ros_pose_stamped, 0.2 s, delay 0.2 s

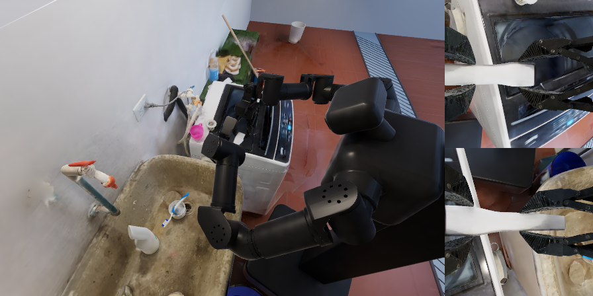R 454 -113 201, -3 38 -93, 100 9 0, 45. L 446 -21 198, 6 -60 -80, -100 -9 -1, 31. Camera 145 520 1018, 33 -51 -79, -83 -55 0
right_pose: {position: {x: 0.4545, y: -0.1127, z: 0.2010}, orientation: {x: -0.662, y: -0.724, z: -0.131, w: 0.142}}
right_gripper: {position: 0.0455}
left_pose: {position: {x: 0.4461, y: -0.0208, z: 0.1981}, orientation: {x: 0.698, y: -0.641, z: 0.238, w: 0.211}}
left_gripper: {position: 0.0306}

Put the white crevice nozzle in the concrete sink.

right_gripper: {position: 0.0716}
left_pose: {position: {x: 0.4458, y: -0.0211, z: 0.1982}, orientation: {x: 0.698, y: -0.641, z: 0.238, w: 0.211}}
left_gripper: {position: 0.0000}
